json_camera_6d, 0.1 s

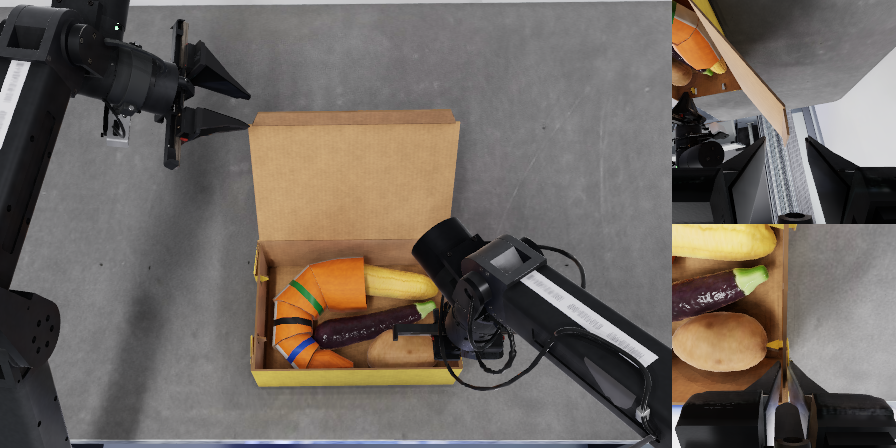R 152 158 795, 1 46 89, 100 -1 -1, 5. L -108 -130 724, 81 15 57, -1 -96 27, 35. Camera 848, -1 -46 -89
{"right": {"position": [0.152, 0.158, 0.795], "rotation": [-0.006, -0.885, 0.465, 1.000, -0.010, -0.005], "gripper": 0.005}, "left": {"position": [-0.108, -0.130, 0.724], "rotation": [-0.585, 0.227, 0.778, -0.009, -0.962, 0.274], "gripper": 0.035}}

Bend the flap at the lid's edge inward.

{"right": {"position": [0.152, 0.158, 0.794], "rotation": [-0.007, -0.885, 0.465, 1.000, -0.011, -0.005], "gripper": 0.000}, "left": {"position": [-0.105, -0.130, 0.723], "rotation": [-0.573, 0.232, 0.786, -0.007, -0.960, 0.279], "gripper": 0.035}}
